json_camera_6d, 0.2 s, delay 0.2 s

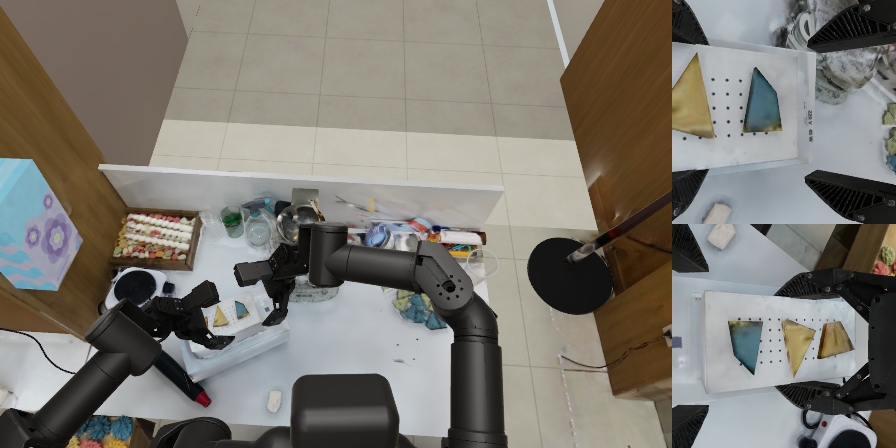R -205 205 1158, -49 61 62, -42 -79 45, 108. L -275 249 1162, 48 24 85, 42 78 -46, 91. Camera 1316, 1 -49 -87
{"right": {"position": [-0.205, 0.205, 1.158], "rotation": [-0.761, 0.038, -0.648, -0.420, -0.790, 0.447], "gripper": 0.108}, "left": {"position": [-0.275, 0.249, 1.162], "rotation": [0.770, -0.575, -0.277, 0.421, 0.784, -0.457], "gripper": 0.091}}

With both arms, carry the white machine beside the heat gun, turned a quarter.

{"right": {"position": [-0.111, 0.189, 1.116], "rotation": [-0.795, -0.030, -0.606, -0.323, -0.825, 0.464], "gripper": 0.108}, "left": {"position": [-0.277, 0.240, 1.162], "rotation": [0.640, -0.744, -0.194, 0.655, 0.660, -0.368], "gripper": 0.070}}
